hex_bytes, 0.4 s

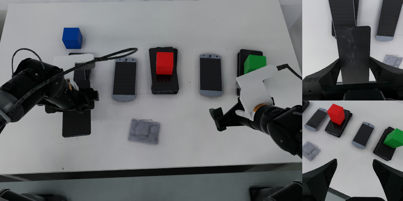R 204 613 247, -22 83 52, 92 -1 39, 93. L -194 635 258, 0 99 13, 100 -2 10, 73. Camera 728, 1 92 40, 100 -1 0

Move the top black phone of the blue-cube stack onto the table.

80080080080080080000064A83E94D80D7F781B474
